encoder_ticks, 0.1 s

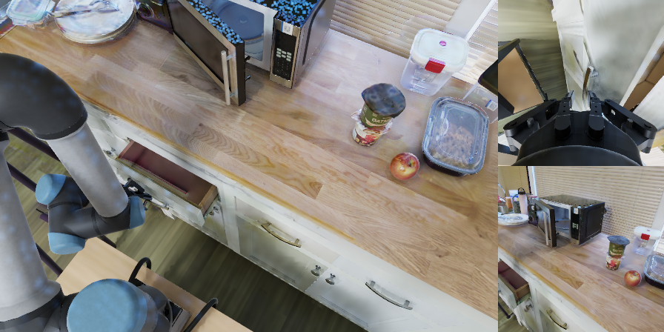R joints -134 -38 141 -195 -127 -39, 256 242 -142, 45 -40 -80, 87 0 49, 30. Camera 81 -239 879, 39 23 -89, 51 -86 0
519,1614,3657,-172,605,1609,30

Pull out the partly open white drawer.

530,1610,3665,-164,607,1621,30
